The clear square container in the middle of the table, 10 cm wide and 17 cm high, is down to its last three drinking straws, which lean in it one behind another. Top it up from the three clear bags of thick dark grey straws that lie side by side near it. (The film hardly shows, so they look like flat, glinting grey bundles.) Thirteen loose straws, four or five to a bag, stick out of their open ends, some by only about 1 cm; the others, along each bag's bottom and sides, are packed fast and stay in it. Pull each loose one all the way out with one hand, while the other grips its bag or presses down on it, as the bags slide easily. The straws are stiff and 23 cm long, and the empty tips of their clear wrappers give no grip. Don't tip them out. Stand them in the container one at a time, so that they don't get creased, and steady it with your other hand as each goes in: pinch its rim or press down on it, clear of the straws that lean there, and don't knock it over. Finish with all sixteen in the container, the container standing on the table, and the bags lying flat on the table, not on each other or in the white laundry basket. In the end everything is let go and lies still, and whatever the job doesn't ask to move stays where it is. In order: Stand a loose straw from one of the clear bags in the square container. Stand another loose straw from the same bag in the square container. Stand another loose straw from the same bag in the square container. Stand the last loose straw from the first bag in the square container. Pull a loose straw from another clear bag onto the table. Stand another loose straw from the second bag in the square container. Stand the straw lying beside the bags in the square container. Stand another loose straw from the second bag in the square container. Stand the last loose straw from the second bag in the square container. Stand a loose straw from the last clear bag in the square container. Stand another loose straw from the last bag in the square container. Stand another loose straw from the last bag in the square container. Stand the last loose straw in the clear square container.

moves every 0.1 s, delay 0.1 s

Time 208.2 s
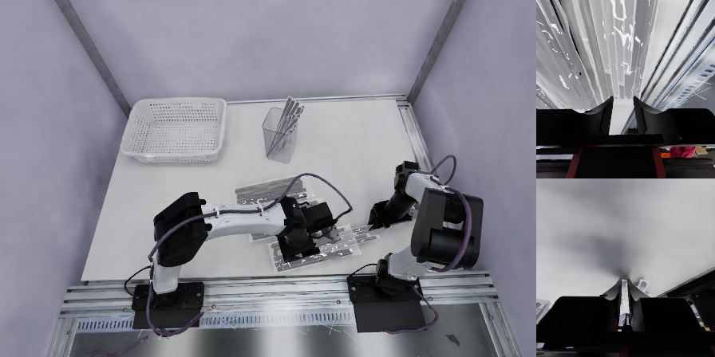C558 R567732346492600500522502402008 L504724324514599504528500404040

R501500500499500500492 L501504502
R500499500499500501492 L501504502
L501504502
L501504501
R507493503502499500492 L501504502
R514487505504499500492 L501504502
R530484510517499500492 L501504502
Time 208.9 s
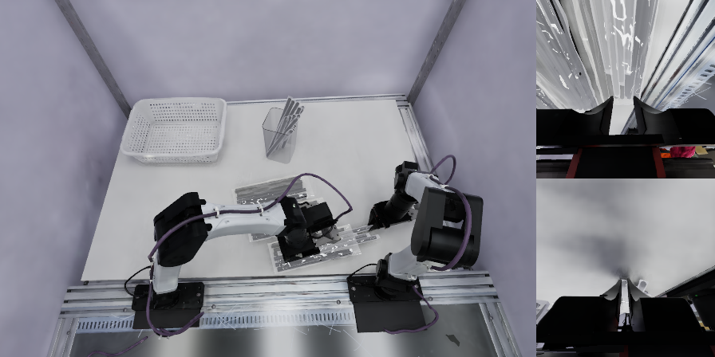C558 R568732346492600499521501402008 L504724324514599504528500404040

R544482514529498500492 L501504502
R557471517540495495492 L501504502
R562464520545490489492 L501504502
R554447522545484483493 L501504502
R546434524545481477493 L501504502
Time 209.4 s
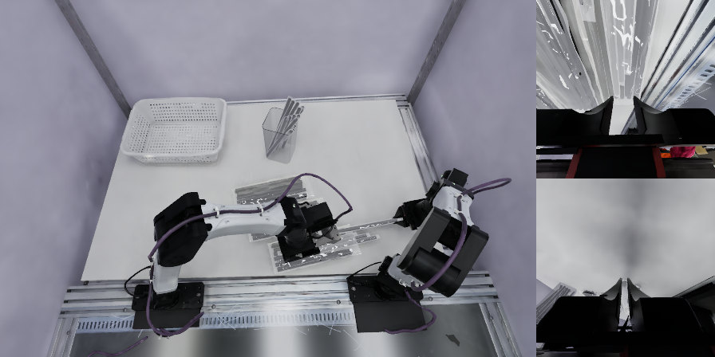C558 R590721349499593537517536408008 L504724324514599504527500404040

R529420523544477474493 L501504501
R520407523544476471493 L501504501
R501402521544473473492 L501502501
R484402517543471476492 L500501501
R469404514541468479492 L499493504502498498500
